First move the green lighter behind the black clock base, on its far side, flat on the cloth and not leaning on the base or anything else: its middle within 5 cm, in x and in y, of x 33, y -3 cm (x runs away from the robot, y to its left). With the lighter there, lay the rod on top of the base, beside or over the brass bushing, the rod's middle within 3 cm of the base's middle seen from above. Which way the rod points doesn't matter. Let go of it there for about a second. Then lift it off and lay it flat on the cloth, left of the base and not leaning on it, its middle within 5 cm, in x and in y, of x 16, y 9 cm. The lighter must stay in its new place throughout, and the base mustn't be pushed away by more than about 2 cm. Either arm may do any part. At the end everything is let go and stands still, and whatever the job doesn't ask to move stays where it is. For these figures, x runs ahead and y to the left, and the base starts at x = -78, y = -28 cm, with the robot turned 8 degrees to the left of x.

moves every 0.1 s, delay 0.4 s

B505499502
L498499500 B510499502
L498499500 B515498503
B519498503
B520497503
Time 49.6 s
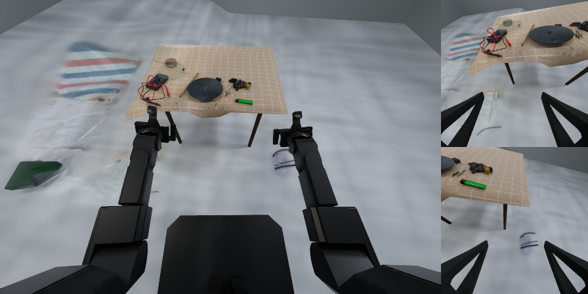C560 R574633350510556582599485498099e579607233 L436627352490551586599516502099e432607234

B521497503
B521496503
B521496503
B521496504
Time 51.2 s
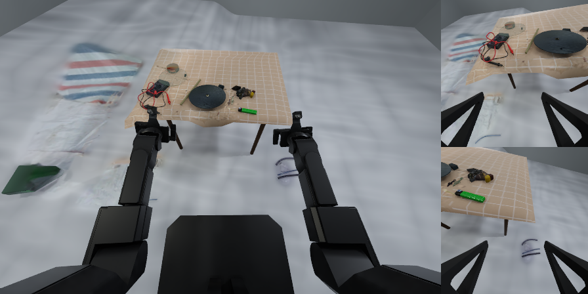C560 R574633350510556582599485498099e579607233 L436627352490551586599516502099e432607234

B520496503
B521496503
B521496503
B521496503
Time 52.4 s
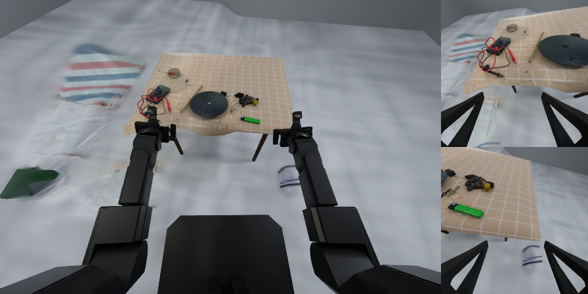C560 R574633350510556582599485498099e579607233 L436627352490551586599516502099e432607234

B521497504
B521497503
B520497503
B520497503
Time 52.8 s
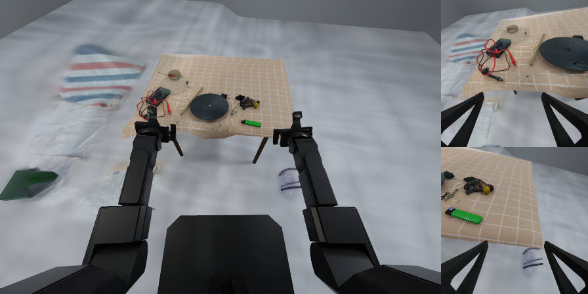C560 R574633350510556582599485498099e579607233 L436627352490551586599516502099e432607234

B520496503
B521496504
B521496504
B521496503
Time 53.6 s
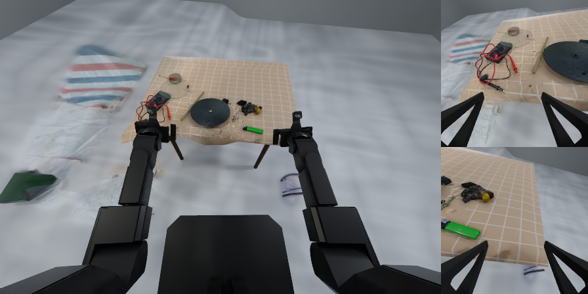C560 R574633350510556582599485498099e579607233 L436627352490551586599516502099e432607234

B520496504
B521496503
B521496503
B521497503
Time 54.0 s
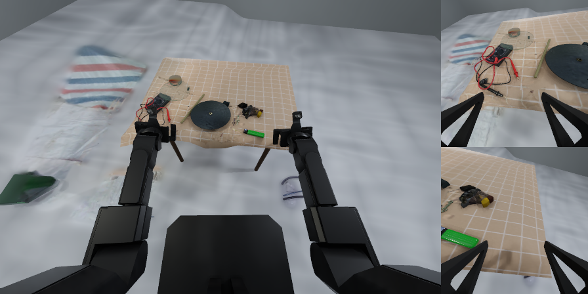C560 R574633350510556582599485498099e579607233 L436627352490551586599516502099e432607234

B521497504
B520497504
B520497503
B520496503
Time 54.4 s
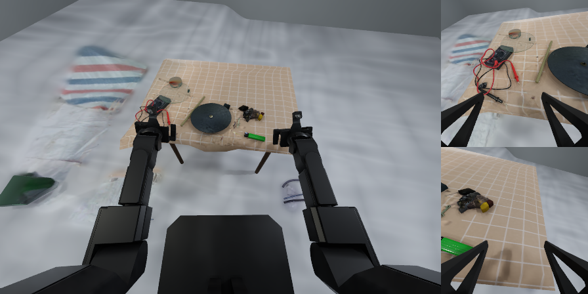C560 R574633350510556582599485498099e579607233 L436627352490551586599516502099e432607234

B520496503
B521496503
B521496503
B521496504
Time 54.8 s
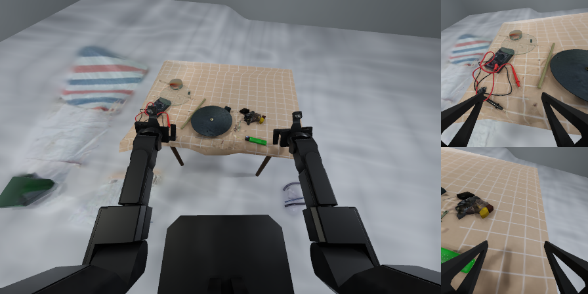C560 R574633350510556582599485498099e579607233 L436627352490551586599516502099e432607234

B521497504
B520497503
B520497503
B520497503
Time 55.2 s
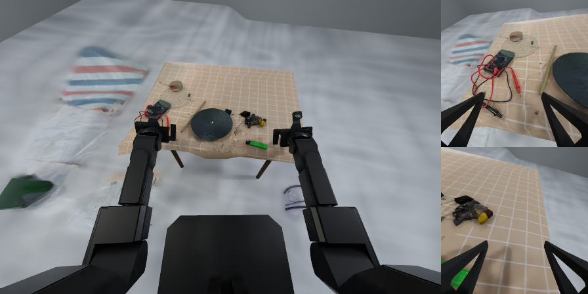C560 R574633350510556582599485498099e579607233 L436627352490551586599516502099e432607234

B520496504
B521496504
B521496504
B521496503
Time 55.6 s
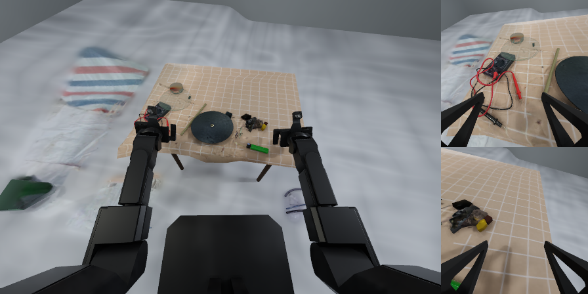C560 R574633350510556582599485498099e579607233 L436627352490551586599516502099e432607234

B521497503
B520497503
B520497503
B520497503
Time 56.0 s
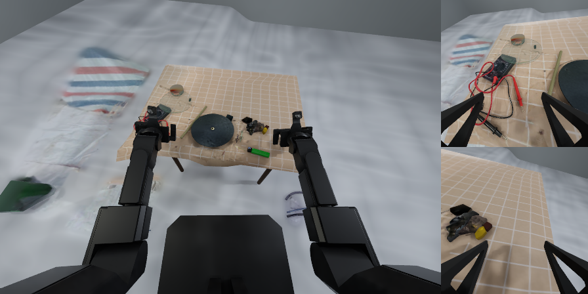C560 R574633350510556582599485498099e579607233 L436627352490551586599516502099e432607234

B520497504
B521496504
B521496503
B521496503
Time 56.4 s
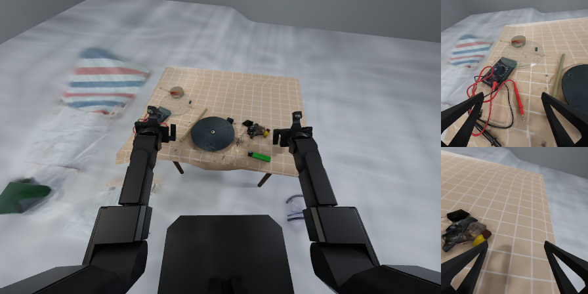C560 R574633350510556582599485498099e579607233 L436627352490551586599516502099e432607234

B521496503
B520497503
B520497504
B520497504
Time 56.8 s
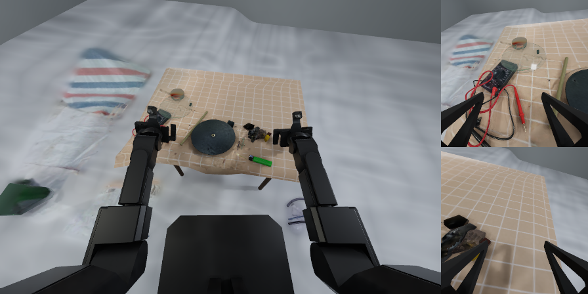C560 R574633350510556582599485498099e579607233 L436627352490551586599516502099e432607234

B520497504
B521497503
B521497503
B521497503
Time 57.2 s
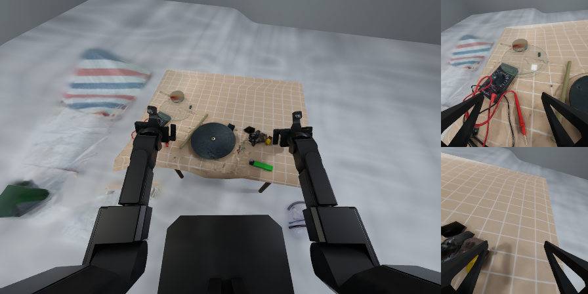C560 R574633350510556582599485498099e579607233 L436627352490551586599516502099e432607234

B521497503
B520497504
B520497504
B520497504
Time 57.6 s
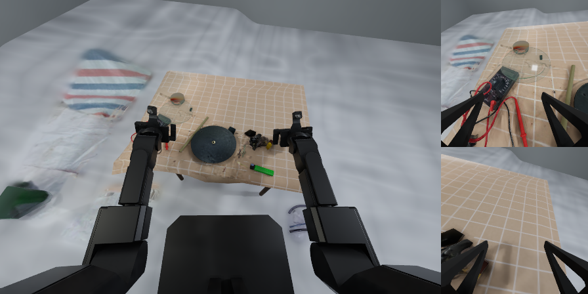C560 R574633350510556582599485498099e579607233 L436627352490551586599516502099e432607234

B520497503
B521497503
B521497503
B521497503
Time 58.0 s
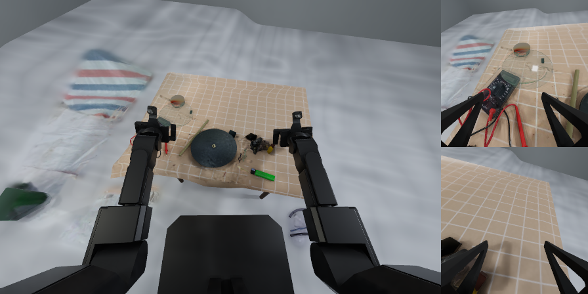C560 R574633350510556582599485498099e579607233 L436627352490551586599516502099e432607234

B521497504
B520498504
B520498503
B520498503
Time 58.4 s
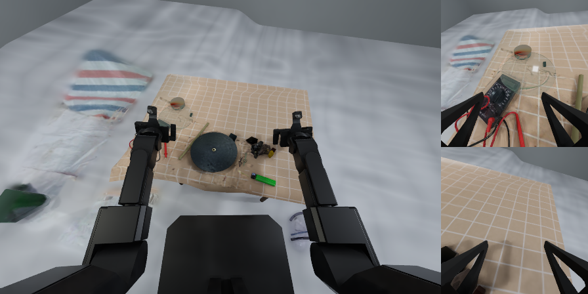C560 R574633350510556582599485498099e579607233 L436627352490551586599516502099e432607234

B520498503
B516499503
B511499502
B506500501
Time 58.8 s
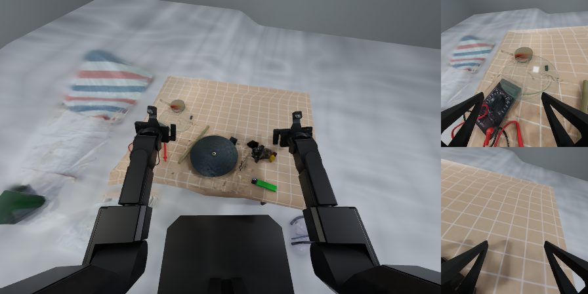C560 R574633350510556582599485498099e579607233 L436627352490551586599516502099e432607234

hold
hold
hold
R497500495498497499500
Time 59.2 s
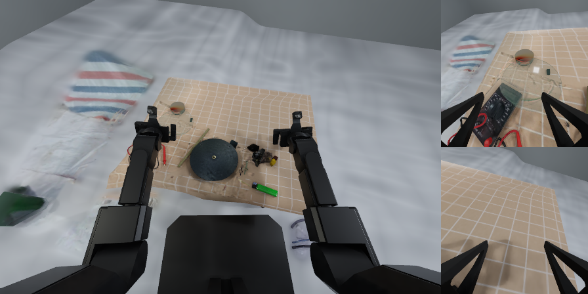C560 R574633350510556582599485498099e579607233 L436627352490551586599516502099e432607234

R494499489497494499500
R487495475494487497492
R483494462490481495492
R479491454489476494489
R477488453489475494494
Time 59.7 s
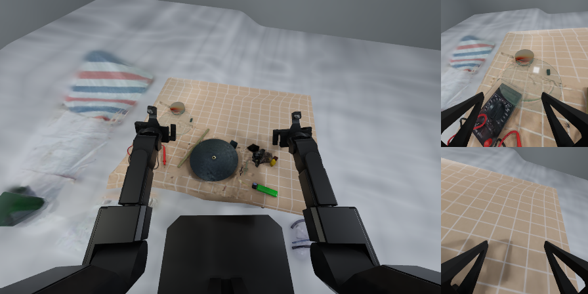C560 R573634349509558581599485499099e579607233 L436627352490551586599516502099e432607234

R476489452489474494490
R474492452489474494494
R475497451489474494489
R473499450488474495493
